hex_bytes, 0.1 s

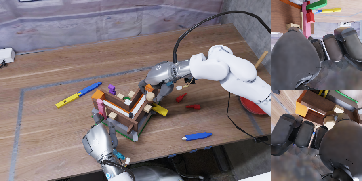R 58 687 439, -11 99 -10, 71 1 -70, 29, tips -31 -139 247, -31 -179 250, -8 -135 151, 11 -139 143, 32 -146 135. L -113 725 356, 1 61 79, -80 -47 37, 26, tips -21 150 239, -20 182 240, 0 141 147, 18 144 139, 35 150 128. Camera 883, 0 83 56, 100 0 0

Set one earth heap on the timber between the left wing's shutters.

7B37D07FF7FC7FE7E1FFF800800800800800800800800800800800800800800800800800800800800800BDD800800800800800800800800800800800800800800800
